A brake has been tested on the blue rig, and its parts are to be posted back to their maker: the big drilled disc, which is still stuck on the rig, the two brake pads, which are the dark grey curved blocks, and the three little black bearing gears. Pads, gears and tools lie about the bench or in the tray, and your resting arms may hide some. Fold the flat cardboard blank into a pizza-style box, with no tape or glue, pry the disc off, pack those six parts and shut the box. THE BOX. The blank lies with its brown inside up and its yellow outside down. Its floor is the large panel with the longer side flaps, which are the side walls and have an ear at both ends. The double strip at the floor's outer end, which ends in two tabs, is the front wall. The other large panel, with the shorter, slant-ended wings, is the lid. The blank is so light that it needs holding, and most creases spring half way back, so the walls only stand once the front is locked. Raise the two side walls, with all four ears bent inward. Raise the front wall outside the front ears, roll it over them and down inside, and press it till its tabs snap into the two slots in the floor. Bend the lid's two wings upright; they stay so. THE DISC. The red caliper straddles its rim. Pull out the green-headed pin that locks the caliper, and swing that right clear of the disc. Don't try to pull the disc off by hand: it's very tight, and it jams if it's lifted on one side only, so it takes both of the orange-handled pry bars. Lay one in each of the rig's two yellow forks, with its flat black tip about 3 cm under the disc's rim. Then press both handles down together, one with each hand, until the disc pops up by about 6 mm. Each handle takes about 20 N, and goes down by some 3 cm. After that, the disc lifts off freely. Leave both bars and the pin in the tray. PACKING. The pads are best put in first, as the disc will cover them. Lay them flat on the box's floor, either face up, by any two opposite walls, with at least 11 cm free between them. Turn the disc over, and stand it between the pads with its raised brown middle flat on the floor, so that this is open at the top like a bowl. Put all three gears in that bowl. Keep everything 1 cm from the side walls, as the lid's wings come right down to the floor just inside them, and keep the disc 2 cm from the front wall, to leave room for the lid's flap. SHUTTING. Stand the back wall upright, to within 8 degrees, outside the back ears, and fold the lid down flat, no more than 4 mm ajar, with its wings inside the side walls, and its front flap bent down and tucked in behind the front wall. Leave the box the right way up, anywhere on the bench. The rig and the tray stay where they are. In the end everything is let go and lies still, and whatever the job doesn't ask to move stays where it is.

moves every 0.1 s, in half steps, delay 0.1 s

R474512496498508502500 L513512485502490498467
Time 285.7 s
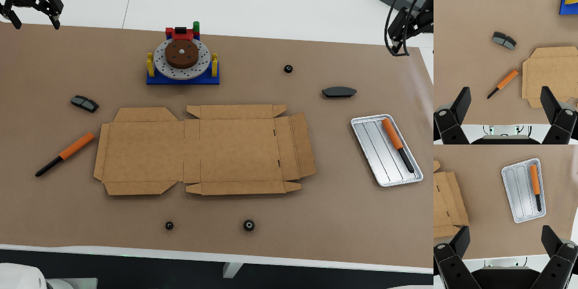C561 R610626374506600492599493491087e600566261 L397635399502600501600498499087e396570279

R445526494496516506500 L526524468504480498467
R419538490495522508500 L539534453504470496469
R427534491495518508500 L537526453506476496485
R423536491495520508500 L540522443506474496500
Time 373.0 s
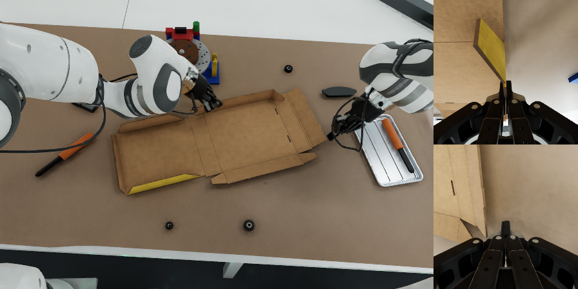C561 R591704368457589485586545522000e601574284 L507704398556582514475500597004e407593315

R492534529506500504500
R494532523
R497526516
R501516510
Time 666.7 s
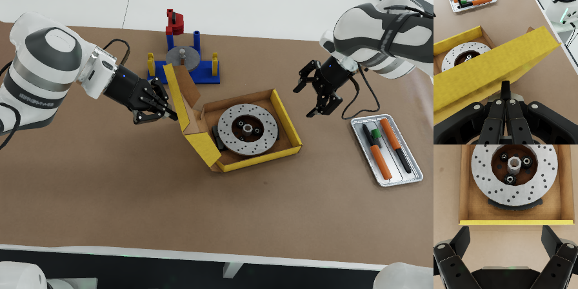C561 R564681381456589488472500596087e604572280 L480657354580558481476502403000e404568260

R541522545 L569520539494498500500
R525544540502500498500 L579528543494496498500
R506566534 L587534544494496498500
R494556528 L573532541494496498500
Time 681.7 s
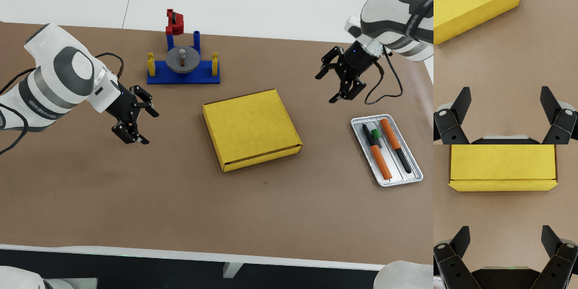C561 R581679391458590489473499596087e611576286 L461686361555582487479499402087e402569270

R520498501 L478474466502506498500
R508500499 L482478467502506498500
L484480467504504498500
L484480467504504498500
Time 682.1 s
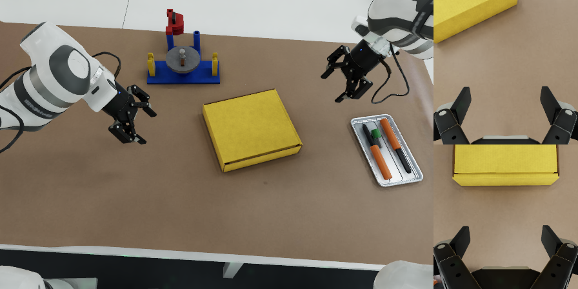C561 R584678391458590488473500596087e611576286 L460685361555582486478498402087e402568269

L484480467504504496500
L486478473504504498500
R504504500 L493478482
R504502500 L499480492
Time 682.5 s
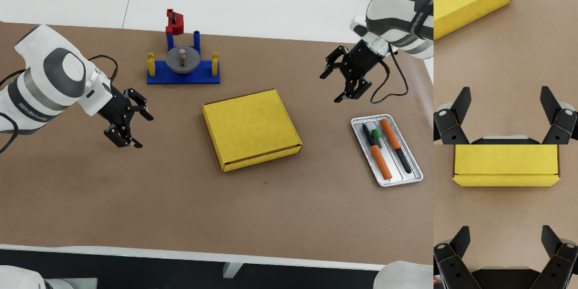C561 R583678391458590488472500596087e611576286 L457684357555582485476498403087e401568266

L506488500
L508496503
L508502505
L507504508
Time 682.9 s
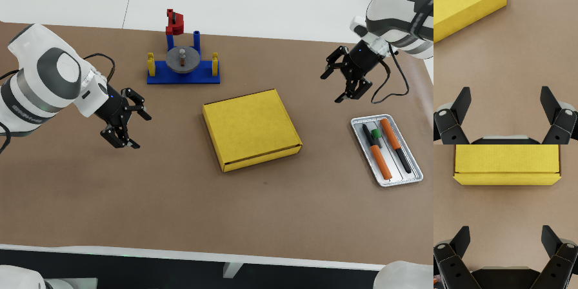C561 R584679391459590488471500596087e611576286 L457682356555583487476500403087e401567262

L505504508
L503504508
L502506506
L502506506
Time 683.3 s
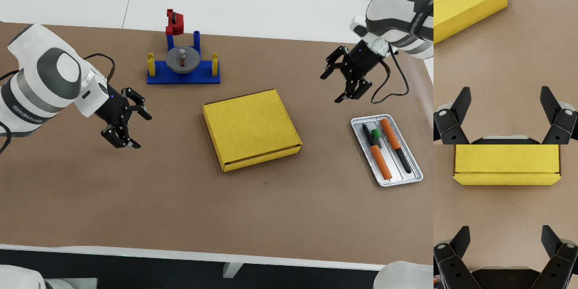C561 R584679391459590488471500596087e611576286 L457682356555582487476500403087e402567262

L504506506
L502506506
L502504506
L503502508
L503500508
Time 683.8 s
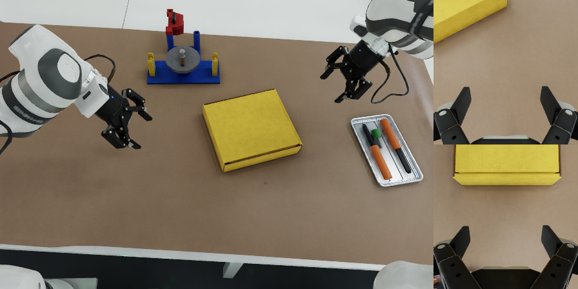C561 R584679391459590488472500596087e611576286 L457683356556582486476500403087e402568263

L503498508
L502498506
hold
hold
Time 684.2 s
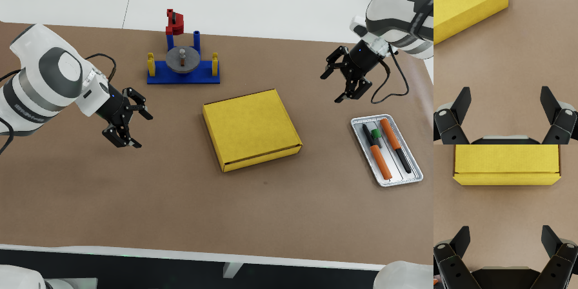C561 R584679391459590488472500596087e611576286 L458682357556582486476500403087e402568264

hold
hold
hold
hold
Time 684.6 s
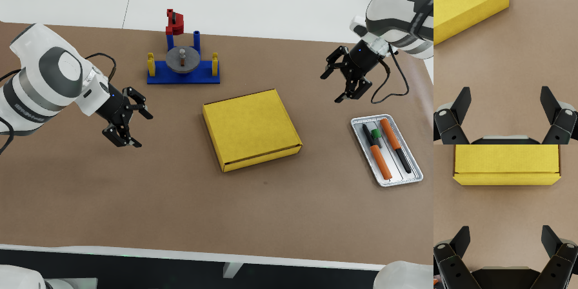C561 R584679391459590488472500596087e611576286 L458682357556582487476500403087e402568264

hold
hold
hold
hold
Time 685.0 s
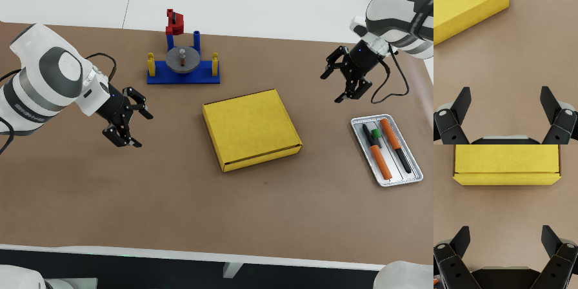C561 R584679391459590488472500596087e611576286 L458682357556582487476500403087e402568264

hold
hold
hold
hold
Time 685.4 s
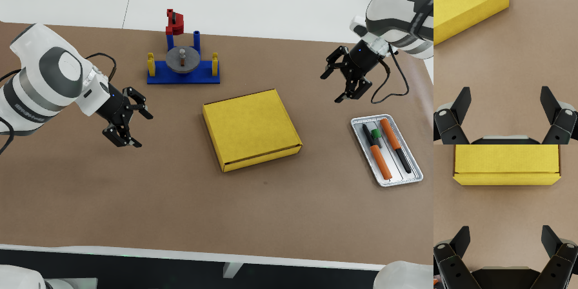C561 R584679391459590488472500596087e611576286 L458682357556582487476500403087e402568264

done
